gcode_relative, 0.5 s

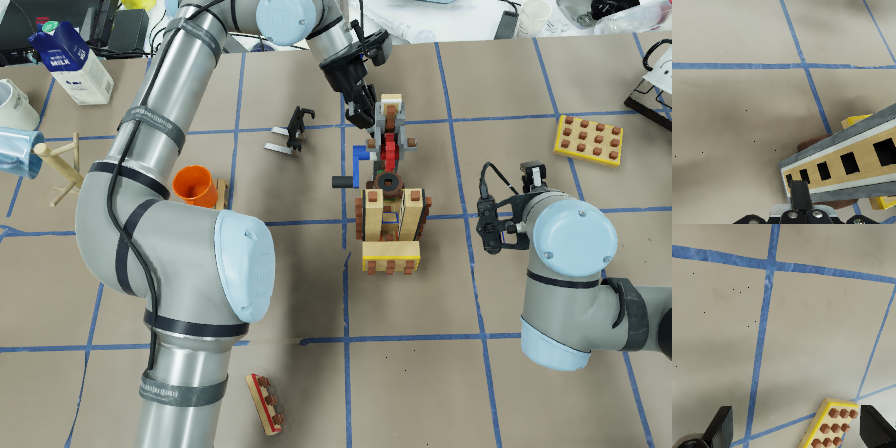R 516 -329 123, 55 -24 -80, 84 17 52, 84. L 686 -74 105, -50 -42 -76, -87 27 41, 0. Camera 177 -20 802, 42 4 -91, -2 -100 -5

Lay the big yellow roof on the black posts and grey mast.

T1 G91 G1 X52.5 Y-41.6 Z-11.3 A-7.1 B6.4 C12.8 S84.1
